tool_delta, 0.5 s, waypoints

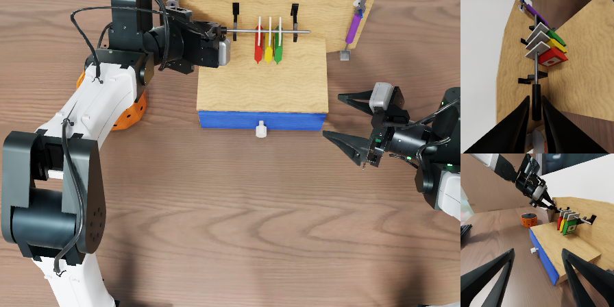R 164 733 338, -90 15 41, 42 1 91, 70. L -48 734 507, 66 49 57, -2 77 -64, 19. Camera 915, -2 94 35, 100 2 0

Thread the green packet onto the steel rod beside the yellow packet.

R500500500500500500501 L498501500500499500521
